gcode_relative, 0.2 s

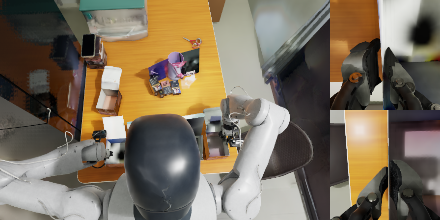R 274 -355 83, -55 -1 -83, -1 100 0, 2. L 245 295 78, 14 0 -99, 1 -100 0, 2. Camera 11 -15 1242, 38 -1 -93, -5 -100 -1

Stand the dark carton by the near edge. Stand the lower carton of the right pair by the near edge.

T1 G91 G1 X-0.2 Y0.7 Z-4.6 A0.0 B0.0 C0.0 S0.0
T2 G91 G1 X0.2 Y-0.6 Z-4.7 A0.0 B0.0 C0.0 S0.0
